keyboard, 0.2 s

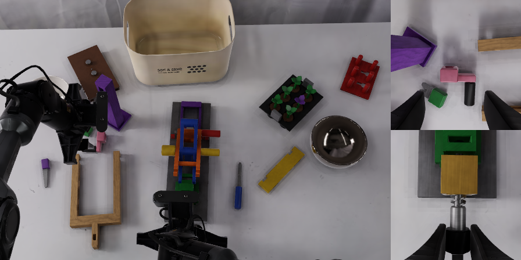R -23 913 231, 2 93 37, 100 -1 -5, 22. L -228 889 445, 21 96 19, 1 20 -98, 55. Camera 968, 0 89 45, 100 0 0

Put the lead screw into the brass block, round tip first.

R> w3 x22
